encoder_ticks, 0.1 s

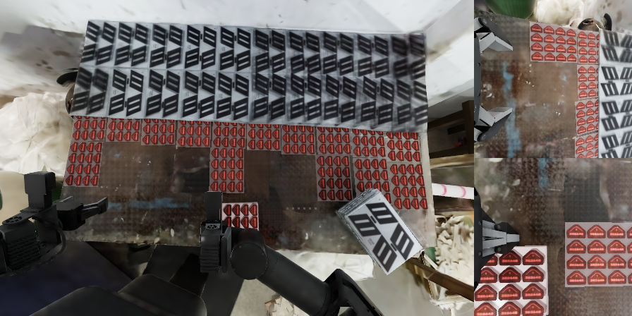R joints -23 -36 79 -122 -107 32 -82, 160 -26 15, 12 8 -99, 39 -92 -3, 0. L joints 70 3 42 -160 65 69 28, 91 344 108, 35 13 -93, 35 -94 0, 94. Camera 275 -50 751, 15 7 -99, 39 -92 0
1789,1637,2950,661,827,2413,1111,0,2846,2085,2522,231,2792,2833,2368,94

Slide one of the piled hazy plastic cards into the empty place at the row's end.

1789,1635,2947,650,815,2411,1097,0,2846,2085,2522,231,2792,2833,2368,94
